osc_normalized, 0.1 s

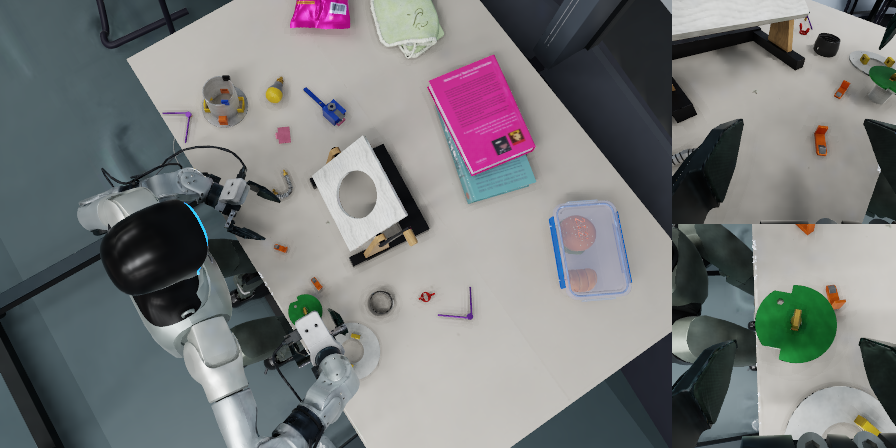R 154 -168 70, 3 71 -70, 100 -5 -1, 83. L 191 64 73, 58 -76 -30, -76 -64 14, 83. Camera 157 -260 1229, 12 20 -97, 85 -53 0

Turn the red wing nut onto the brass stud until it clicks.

[0.026, -0.017, 0.013, -0.001, 0.009, -0.074, -0.83, -0.024, -0.088, 0.003, 0.006, -0.027, -0.067, -1.00]
